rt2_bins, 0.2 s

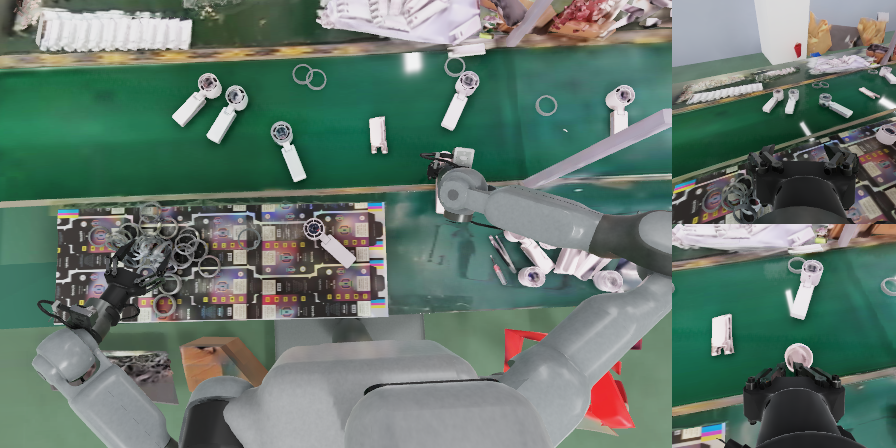R 490 -248 75, 42 -6 -91, -15 -99 0, 15. L 294 457 213, 75 -29 -59, -37 -93 -1, 89. Camera 199 36 1237, 13 0 -99, -5 -100 0

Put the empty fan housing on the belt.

0 128 128 129 128 127 128 200 128 128 128 128 128 128 0
